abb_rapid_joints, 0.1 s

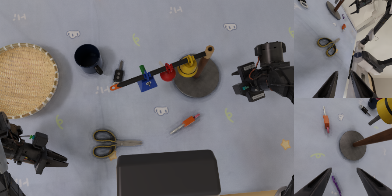R joints 3 104 -81 33 10 -105, 403 -281 132, 25 22 -94, 91 28 30, 57. L joints 22 115 -59 66 -45 89, 200 290 110, -28 -79 -55, -58 -32 75, 26. Camera 168 32 1002, 23 -2 -97, -8 -100 0
T_ROB_R: MoveAbsJ [2.6,104.3,-81.2,33.4,10.3,-104.8], vmax, fine, tool0;
T_ROB_R: g_MoveTo 57.0;
T_ROB_L: MoveAbsJ [21.8,115.0,-59.2,65.8,-45.0,88.9], vmax, fine, tool0;
T_ROB_L: g_MoveTo 26.2;

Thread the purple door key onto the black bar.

T_ROB_R: MoveAbsJ [-1.5,110.6,-89.4,39.2,9.9,-113.1], vmax, fine, tool0;
T_ROB_R: g_MoveTo 56.8;
